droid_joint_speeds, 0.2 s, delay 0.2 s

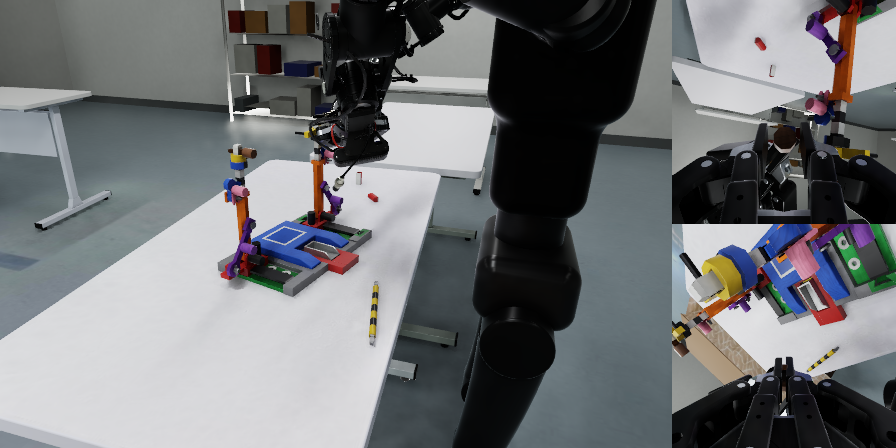R joints 95 -36 -21 91 36 14 -26, 370 -22 236, 10 70 -70, -66 -48 -58, 5. L joints -104 29 45 -106 -109 -21 9, 352 13 231, 30 -79 -54, 89 43 -15, 27. Camera 28 912 470, 34 -85 -40, -93 -37 0

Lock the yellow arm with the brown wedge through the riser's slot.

[0.00, 0.00, 0.00, 0.00, 0.00, 0.00, 0.00, 1.00, 0.01, 0.01, 0.00, 0.01, 0.01, -0.01, 0.01, 1.00]
